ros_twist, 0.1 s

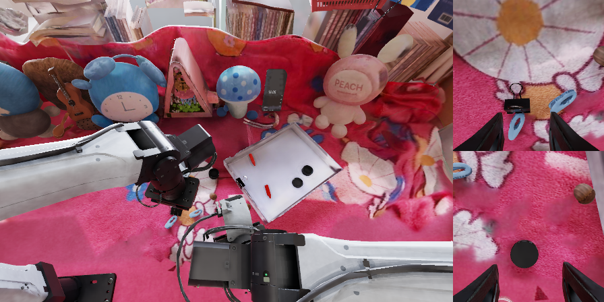R 83 -70 52, 33 8 -94, 26 -96 1, 55. L 183 65 54, -2 0 -100, -29 -96 1, 41. Camera 35 -26 547, 50 -7 -86, -7 -100 4

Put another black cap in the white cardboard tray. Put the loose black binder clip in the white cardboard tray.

right_twist: {linear: {x: 0.000, y: 0.000, z: 0.000}, angular: {x: 0.00, y: 0.00, z: 0.00}}
right_gripper: {position: 0.056}
left_twist: {linear: {x: 0.002, y: 0.003, z: -0.002}, angular: {x: 0.00, y: 0.00, z: 0.00}}
left_gripper: {position: 0.041}
